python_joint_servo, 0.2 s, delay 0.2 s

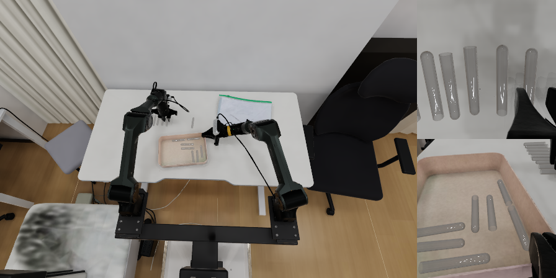R joints 17 162 -97 -84 -65 29, 392 35 54, -2 94 -35, 100 1 -1, 4. L joints -7 154 -121 2 57 -4, 501 261 32, 0 0 -100, -4 -100 0, 20. Camera -187 -24 1106, 47 3 -88, 4 -100 -1
right.servo_j([0.302, 2.834, -1.688, -1.474, -1.136, 0.500])
right.gripper.move(0.004)
left.servo_j([-0.118, 2.684, -2.112, 0.032, 1.001, -0.073])
left.gripper.move(0.020)

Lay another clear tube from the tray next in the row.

right.servo_j([0.304, 2.836, -1.679, -1.480, -1.111, 0.501])
right.gripper.move(0.003)
left.servo_j([-0.167, 2.518, -1.894, 0.029, 0.955, 0.196])
left.gripper.move(0.019)
